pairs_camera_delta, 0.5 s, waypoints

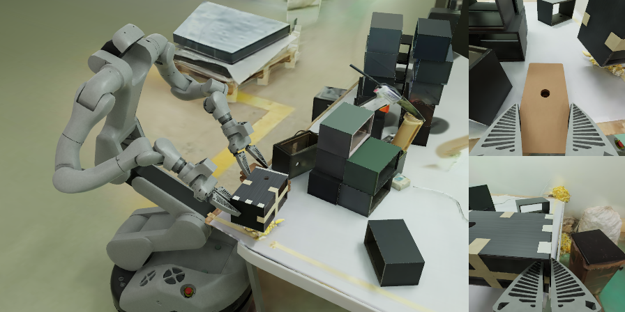R 11 190 1708, 79 62 2, -38 51 -77, 11. L 97 63 2038, 52 85 4, -64 43 -64, 94. Camera 1264, 0 -83 -56

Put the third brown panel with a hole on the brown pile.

R: position x=-60 y=-26 z=+55 rotation rx=+0.6 ry=+2.6 rz=+2.3 grip=-11 | L: position x=+2 y=+8 z=+10 rotation rx=+0.3 ry=-0.1 rz=-0.4 grip=+20
